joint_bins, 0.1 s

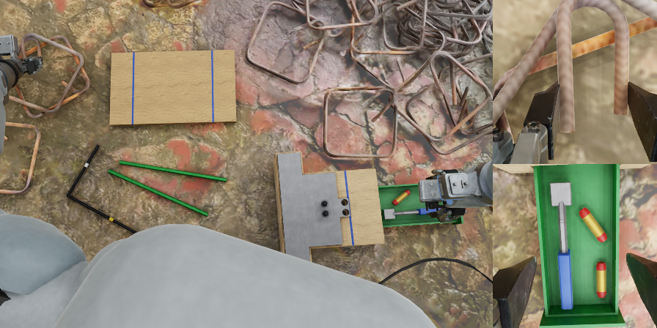R joints -36 25 -25 98 -18 -5 -68, 338 -323 166, -5 11 -99, 93 37 0, 63. L joints 54 -45 -22 -33 -46 20 15, 403 714 25, 51 22 -83, 42 -91 2, 44. Camera 108 20 1174, 18 6 -98, 31 -95 0

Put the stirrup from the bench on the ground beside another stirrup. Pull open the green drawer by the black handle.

128 128 128 128 128 128 128 150 128 128 128 128 128 128 128 12
